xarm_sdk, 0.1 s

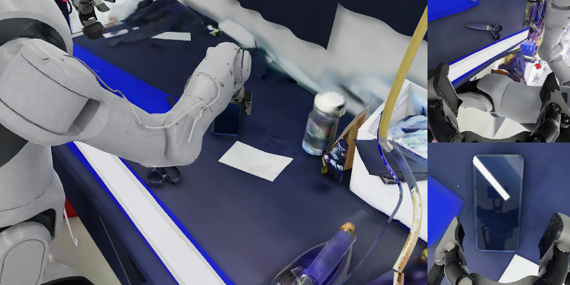R 579 4 59, 38 37 -85, 71 -70 2, 103. L 371 305 254, 12 -84 -54, 3 -54 84, 106. Camera -190 -849 865, 50 60 -63, 77 -63 1
right.set_servo_cartesian([579.0, 4.1, 58.6, 179.0, -32.0, 45.8])
right.set_gripper_position(723)
left.set_servo_cartesian([370.9, 305.2, 253.9, 122.5, -2.0, 6.7])
left.set_gripper_position(744)

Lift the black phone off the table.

right.set_servo_cartesian([578.3, 7.5, 39.6, 179.0, -32.0, 45.8])
right.set_gripper_position(663)
left.set_servo_cartesian([370.8, 304.9, 254.0, 122.5, -2.0, 6.6])
left.set_gripper_position(743)
